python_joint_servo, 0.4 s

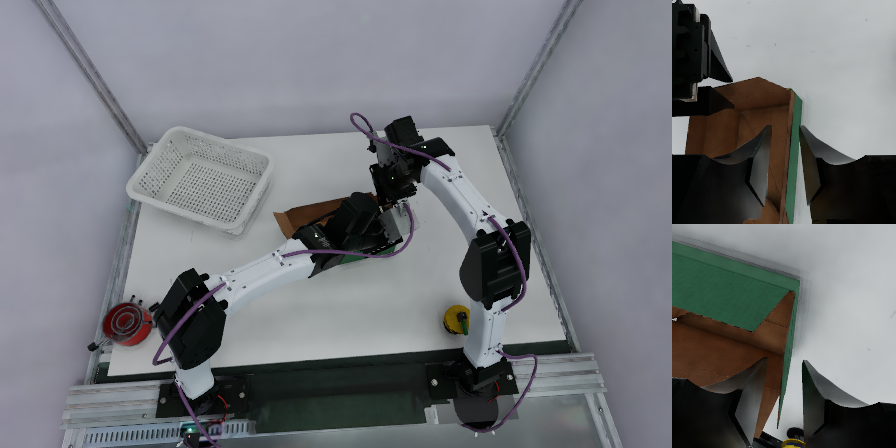R joints 18 115 108 -60 -9 -3, 417 -147 139, 30 26 -92, 40 -91 -13, 37. L joints -54 106 84 -10 8 24, 311 -127 169, 38 -75 -54, -92 -28 -26, 32. Camera -85 13 959, 48 -3 -88, -6 -100 0
right.servo_j([0.316, 2.012, 1.879, -1.040, -0.152, -0.045])
right.gripper.move(0.037)
left.servo_j([-0.940, 1.857, 1.465, -0.168, 0.132, 0.419])
left.gripper.move(0.032)

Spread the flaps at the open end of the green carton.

right.servo_j([0.320, 1.972, 1.841, -1.007, -0.125, -0.040])
right.gripper.move(0.036)
left.servo_j([-0.917, 1.857, 1.413, -0.114, 0.202, 0.455])
